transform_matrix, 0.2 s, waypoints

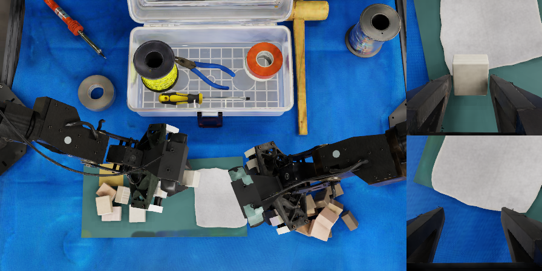R -124 -84 48, -19 42 -89, 93 38 -2, 49. L -88 46 50, -14 -64 -76, -99 17 3, 29. Camera -159 6 785, 20 1 -98, 1 -100 -1
right matrix: -0.324 0.927 -0.189 -0.124 0.826 0.375 0.421 -0.084 0.461 -0.020 -0.887 0.048; gripper: 0.049
left matrix: -0.106 -0.985 -0.136 -0.088 -0.750 0.169 -0.640 0.046 0.653 0.034 -0.756 0.050; gripper: 0.029

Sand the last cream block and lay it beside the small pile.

right matrix: -0.457 0.830 -0.318 -0.123 0.779 0.547 0.306 -0.164 0.428 -0.108 -0.897 0.088; gripper: 0.043
left matrix: -0.057 -0.993 -0.108 -0.090 -0.880 0.101 -0.464 0.068 0.471 0.069 -0.879 0.066; gripper: 0.000
